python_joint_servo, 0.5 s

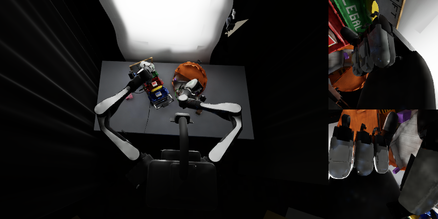R joints -25 -86 63 -75 -82 -6, 452 -173 108, -6 -38 -92, -99 13 0, 32, tips 31 104 75, 33 45 81, 25 75 10, 40 75 -2, 55 74 -17. L joints 1 -72 76 38 55 24, 510 186 170, -22 -42 -88, 96 5 -27, 35, tips 34 -104 70, 35 -44 72, 16 -73 11, 30 -72 -4, 44 -72 -18. Camera -34 59 1192, 31 0 -95, 5 -100 2
right.servo_j([-0.430, -1.506, 1.093, -1.317, -1.424, -0.097])
right.gripper.move(0.032)
right.move_thumb(0.031, 0.104, 0.075)
right.move_index(0.033, 0.045, 0.081)
right.move_middle(0.025, 0.075, 0.010)
right.move_ring(0.040, 0.075, -0.002)
right.move_little(0.055, 0.074, -0.017)
left.servo_j([0.017, -1.252, 1.319, 0.671, 0.957, 0.419])
left.gripper.move(0.035)
left.move_thumb(0.034, -0.104, 0.070)
left.move_index(0.035, -0.044, 0.072)
left.move_middle(0.016, -0.073, 0.011)
left.move_ring(0.030, -0.072, -0.004)
left.move_little(0.044, -0.072, -0.018)

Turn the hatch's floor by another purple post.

right.servo_j([-0.431, -1.523, 1.174, -1.322, -1.364, -0.106])
right.gripper.move(0.029)
left.servo_j([0.016, -1.251, 1.319, 0.671, 0.961, 0.419])
left.gripper.move(0.040)
